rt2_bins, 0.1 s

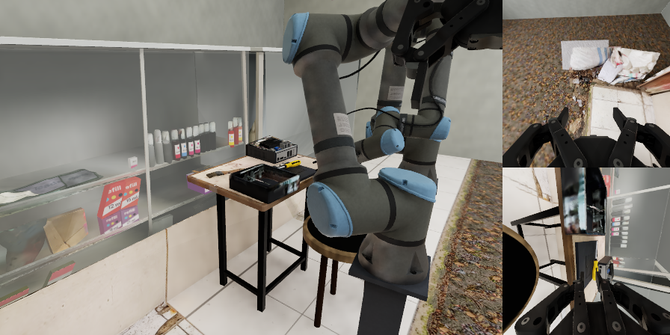R 331 -85 75, 86 -19 -48, 47 -10 88, 27. L -58 682 427, 0 49 -87, 100 -1 -1, 87. Camera -31 1000 469, 49 -80 -34, -85 -52 0

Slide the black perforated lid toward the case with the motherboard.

0 128 128 128 128 128 128 179 128 128 128 128 128 128 2
